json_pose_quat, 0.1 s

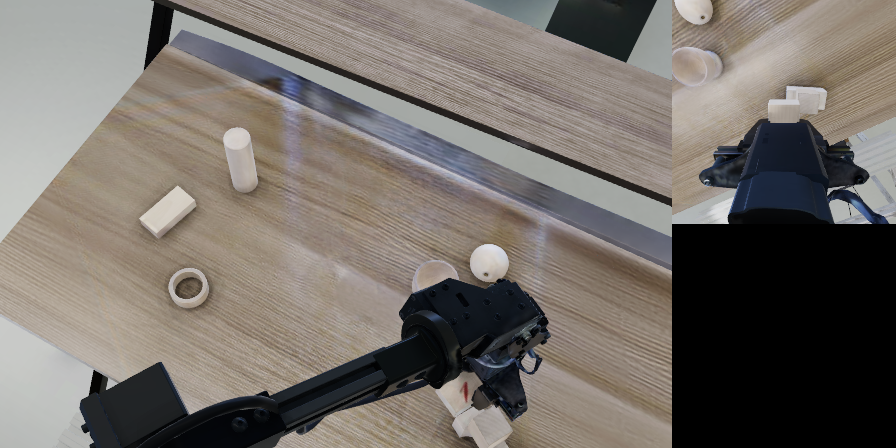R 243 -145 128, 0 -1 -100, -50 -87 1, 28. Camera -2 -134 810, 42 22 -88, 46 -89 0
{"arm": {"position": [0.243, -0.145, 0.128], "rotation": [0.005, 0.966, -0.257, 0.003], "gripper": 0.028}}

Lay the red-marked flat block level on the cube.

{"arm": {"position": [0.239, -0.164, 0.125], "rotation": [0.002, 0.962, -0.271, 0.007], "gripper": 0.018}}
